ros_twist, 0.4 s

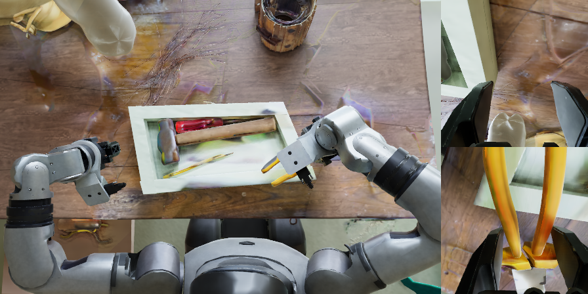R 230 -135 126, -8 8 -99, 85 53 -3, 40. L 222 287 128, 24 1 -97, -21 98 -4, 49. Camera 145 -1 858, 12 6 -99, 2 -100 -6

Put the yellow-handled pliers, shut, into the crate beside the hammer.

right_twist: {linear: {x: -0.002, y: 0.056, z: -0.002}, angular: {x: 0.00, y: 0.00, z: -0.13}}
right_gripper: {position: 0.000}
left_twist: {linear: {x: 0.001, y: 0.008, z: 0.004}, angular: {x: 0.00, y: 0.00, z: 0.00}}
left_gripper: {position: 0.049}
